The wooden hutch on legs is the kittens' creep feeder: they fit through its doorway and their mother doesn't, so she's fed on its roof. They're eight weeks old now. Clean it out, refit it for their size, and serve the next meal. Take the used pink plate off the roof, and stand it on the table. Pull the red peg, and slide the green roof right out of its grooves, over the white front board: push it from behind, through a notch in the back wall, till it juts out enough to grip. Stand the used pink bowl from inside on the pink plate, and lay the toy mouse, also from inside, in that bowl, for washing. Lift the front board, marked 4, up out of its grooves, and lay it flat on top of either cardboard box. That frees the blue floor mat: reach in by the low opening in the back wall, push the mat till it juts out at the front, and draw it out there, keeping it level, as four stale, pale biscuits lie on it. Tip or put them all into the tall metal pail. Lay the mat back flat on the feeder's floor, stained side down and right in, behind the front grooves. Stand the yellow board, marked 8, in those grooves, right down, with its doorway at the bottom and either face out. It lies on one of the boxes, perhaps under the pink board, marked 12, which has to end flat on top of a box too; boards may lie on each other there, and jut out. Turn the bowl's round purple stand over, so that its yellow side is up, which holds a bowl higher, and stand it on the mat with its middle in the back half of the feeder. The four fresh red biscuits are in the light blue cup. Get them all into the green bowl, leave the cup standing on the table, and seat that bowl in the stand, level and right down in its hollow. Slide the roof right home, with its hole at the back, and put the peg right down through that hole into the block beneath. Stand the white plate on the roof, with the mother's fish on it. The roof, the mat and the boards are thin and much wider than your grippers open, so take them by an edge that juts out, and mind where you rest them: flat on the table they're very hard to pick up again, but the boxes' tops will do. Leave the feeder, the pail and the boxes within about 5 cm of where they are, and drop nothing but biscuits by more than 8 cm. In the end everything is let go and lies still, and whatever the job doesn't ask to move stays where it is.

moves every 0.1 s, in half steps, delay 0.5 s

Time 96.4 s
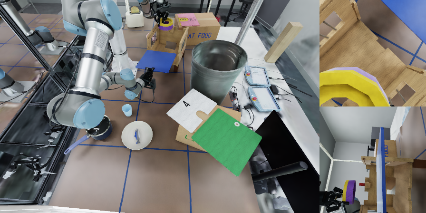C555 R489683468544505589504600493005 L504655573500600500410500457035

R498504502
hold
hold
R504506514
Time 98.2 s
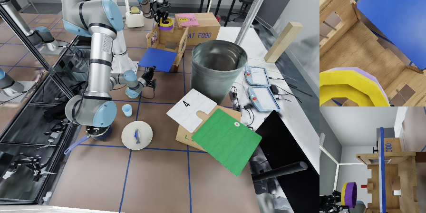C555 R491691482546496589501600504005 L504655573500600500410500457035

R552588651
R552588651
R552588651
R549578643
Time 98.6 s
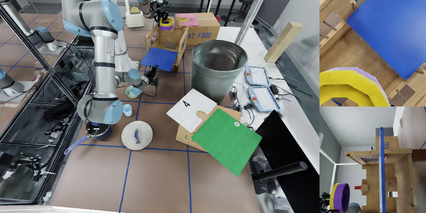C555 R496700496547496588501600504005 L504655573500600500410500457035

R546570633
R541548622
R537532610
R531524589496500500495
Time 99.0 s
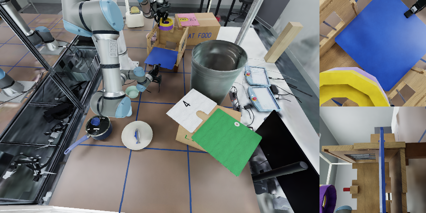C555 R502711514547496588501600504005 L504655573500600500410500457035

R524522570490500501495
R515516544492500501519
R509510527492500501519
R506506513496500500519
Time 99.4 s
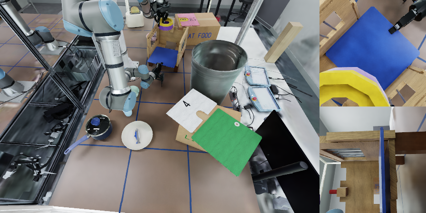C555 R507719530547496588501600504005 L504655573500600500410500457035

R503504508498500500519
R495504495498500500509
R490504483
R479502462
